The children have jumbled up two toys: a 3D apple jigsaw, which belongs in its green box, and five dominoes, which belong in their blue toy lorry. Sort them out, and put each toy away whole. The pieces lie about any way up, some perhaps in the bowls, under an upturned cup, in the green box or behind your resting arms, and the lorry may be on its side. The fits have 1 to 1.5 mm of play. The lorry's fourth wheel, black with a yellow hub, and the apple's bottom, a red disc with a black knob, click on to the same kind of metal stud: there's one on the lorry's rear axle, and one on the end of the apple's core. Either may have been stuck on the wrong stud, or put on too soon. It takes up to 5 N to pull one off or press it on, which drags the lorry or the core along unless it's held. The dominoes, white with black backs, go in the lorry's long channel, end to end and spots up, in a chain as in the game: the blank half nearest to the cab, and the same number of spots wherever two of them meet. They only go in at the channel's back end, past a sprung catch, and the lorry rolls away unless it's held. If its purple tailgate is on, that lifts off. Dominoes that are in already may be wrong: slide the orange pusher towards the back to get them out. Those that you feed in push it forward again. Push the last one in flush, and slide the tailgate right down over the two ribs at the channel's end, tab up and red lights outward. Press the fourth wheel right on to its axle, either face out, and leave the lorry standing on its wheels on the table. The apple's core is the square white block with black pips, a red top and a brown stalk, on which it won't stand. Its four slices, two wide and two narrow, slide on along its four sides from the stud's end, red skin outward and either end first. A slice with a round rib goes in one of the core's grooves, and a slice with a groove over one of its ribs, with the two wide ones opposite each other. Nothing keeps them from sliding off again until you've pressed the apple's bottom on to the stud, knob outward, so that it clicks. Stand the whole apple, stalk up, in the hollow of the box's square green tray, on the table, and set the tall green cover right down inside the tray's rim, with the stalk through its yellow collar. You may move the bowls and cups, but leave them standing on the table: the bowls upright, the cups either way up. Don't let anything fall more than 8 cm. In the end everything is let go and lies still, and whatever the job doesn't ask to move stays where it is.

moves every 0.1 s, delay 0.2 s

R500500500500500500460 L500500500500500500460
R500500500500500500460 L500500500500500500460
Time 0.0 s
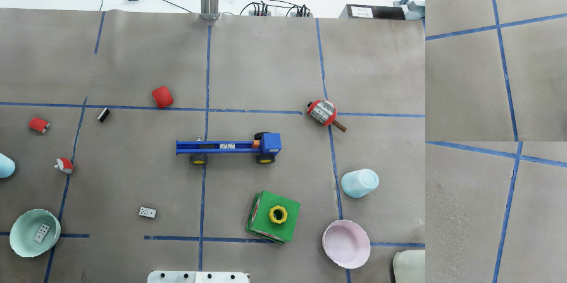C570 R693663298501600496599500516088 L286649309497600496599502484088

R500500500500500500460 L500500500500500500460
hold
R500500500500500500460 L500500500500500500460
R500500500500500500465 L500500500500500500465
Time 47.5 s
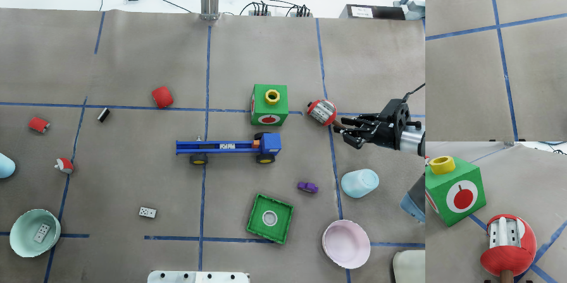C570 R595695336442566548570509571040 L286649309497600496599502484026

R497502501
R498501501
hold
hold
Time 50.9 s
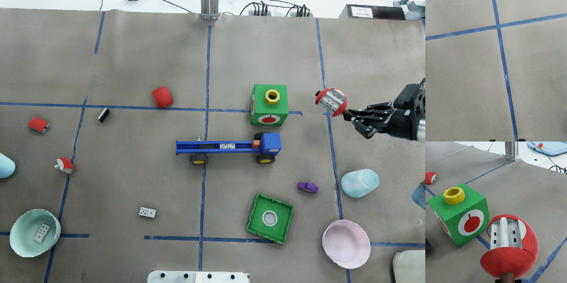C570 R594678337442566548570509571016 L286649309497600496599502484026

R478494495499495503490
R425474480498483512490
R361444454496467523490
R371448455496469522490
R400458462497475517490
R381439439497466521490
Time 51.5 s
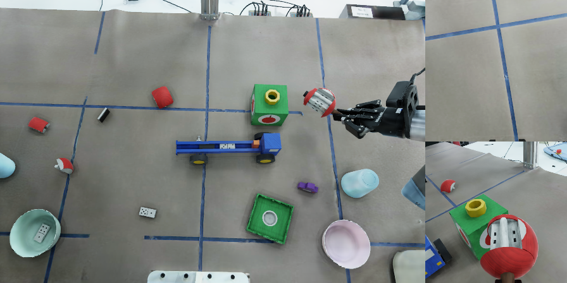C570 R579672334432561540560515579016 L286649309497600496599502484026

R411453450498473516490
R386431422498460521490
R413445436499468516490
R410437423500463517490
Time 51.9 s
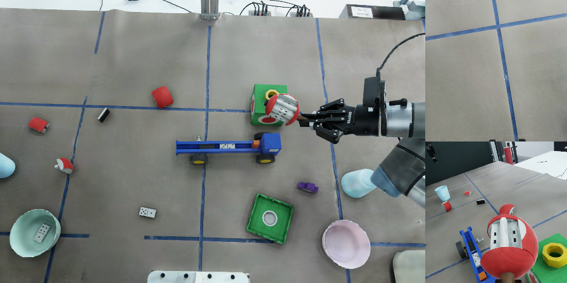C570 R551659322415549519535525590016 L286649309497600496599502484026

R428446430501467515490
R448460446501475511490
R467474464501483507490
R482487479500491504490
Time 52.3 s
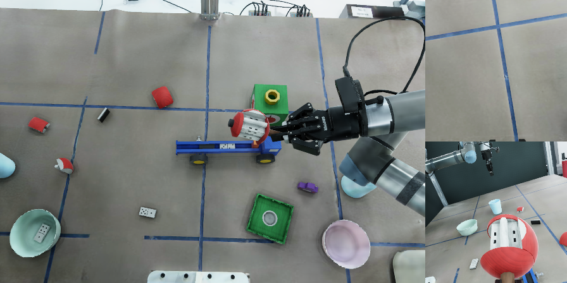C570 R529645306407536493503528596016 L286649309497600496599502484026

R491495489500496502490
R495498494
R498500497
R498500498
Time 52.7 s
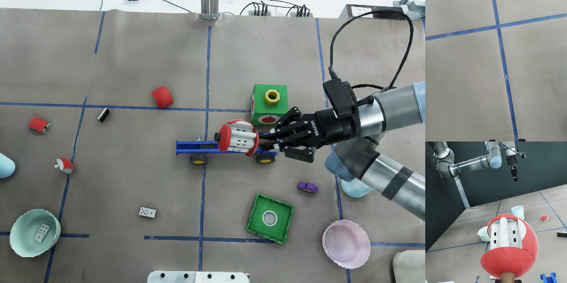C570 R524640300407532483492527596016 L286649309497600496599502484026

hold
hold
hold
hold
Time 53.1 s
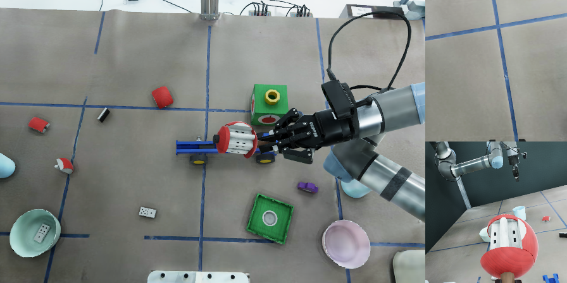C570 R523640299407531483491527596016 L286649309497600496599502484026

hold
L510500509501503500500
L538498533504512500500
L585497565508525499500
L581497561508523499500
L634496582511535497500
L610497562509528497500
L671496572513540493500
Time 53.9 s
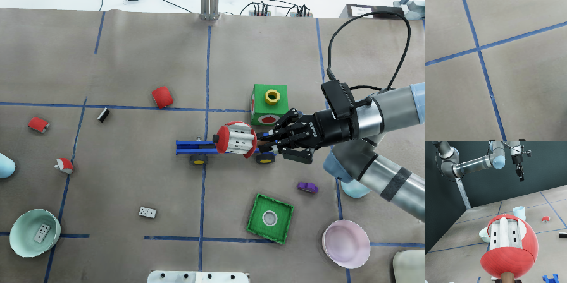C570 R523640299407531483492527596016 L300649320497600501595503470026

L639497553510531494500
L609497538508524495500
L667494535511534490500
L634495524509527491500
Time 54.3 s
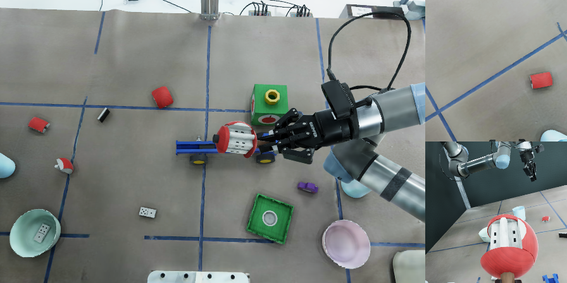C570 R523640299407531483492527596016 L333648335503599510583503445026

L610495517507522492500
L674489505511533486500
L641490500508526488500
L616491498507521490500
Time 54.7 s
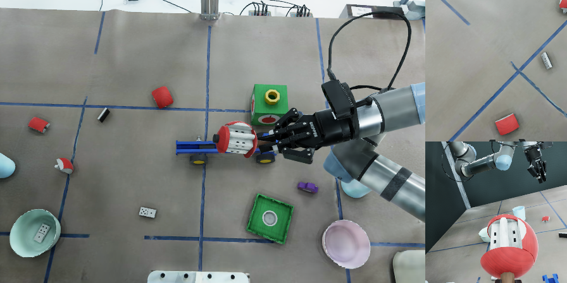C570 R523640299407531483492527596016 L365647341513598515569502428026

L675480477509531483500
L640483478507525486500
L614485480506520488500
L662471454507528480500
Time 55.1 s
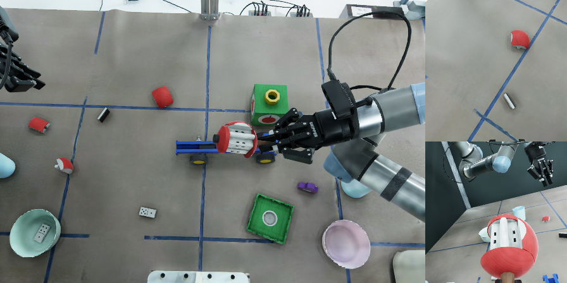C570 R523640299407531483492527596016 L399645340526595517552501415026

L628476460506522484500
L603479466504518487500
L638464440505524480500
L607470450504519484500
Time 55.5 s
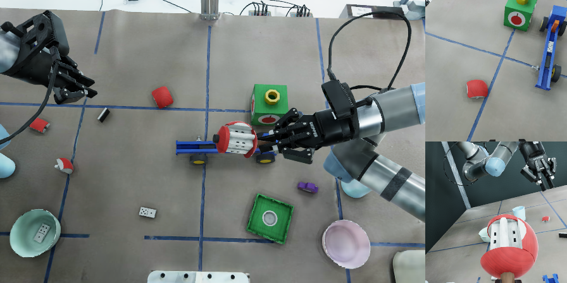C570 R523640299407531483492527596016 L433640331542590515533500406026

L639454425504524477500
L606463439503519482500
L610455429503520480500
L590460437502517483500
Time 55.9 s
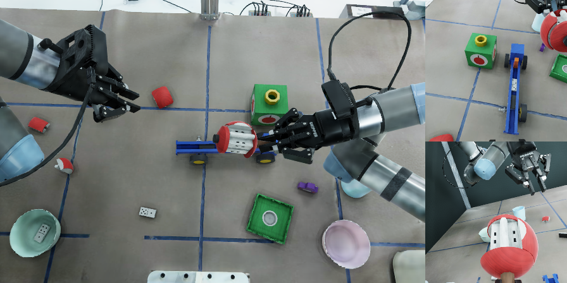C570 R523640299407531483492527596016 L461633318557582509516500401026

L565469452502512487500
L542479468501508492500
L523487482500504495500
L512493491500502498500
